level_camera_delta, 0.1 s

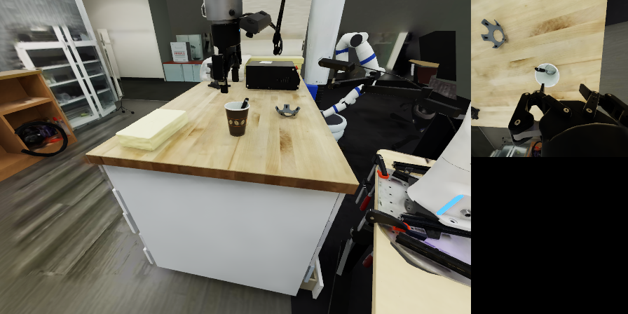R -17 133 583, 6 99 14, -36 15 -92, 88. Camera 313, -1 56 83, 100 1 0

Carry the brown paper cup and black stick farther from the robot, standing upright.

done
